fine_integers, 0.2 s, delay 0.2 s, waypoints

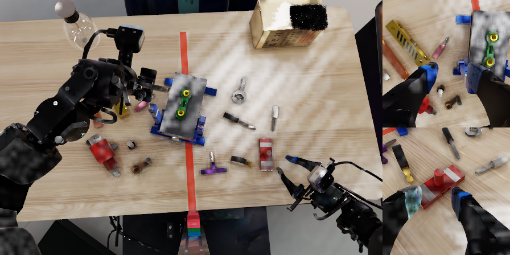R 203 -247 52, 68 62 -38, 68 -73 2, 32. L 385 99 207, 38 -12 -92, -27 -96 1, 34. Camera 154 1 750, 22 -2 -98, -5 -100 1
20299,-24656,5180,-21646,-8627,-14586,3222,38474,9937,20687,29866,-4075,6208,3405

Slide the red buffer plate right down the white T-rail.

19961,-24927,4477,-21747,-8535,-14524,3154,38490,9978,20684,29928,-3934,6361,3394
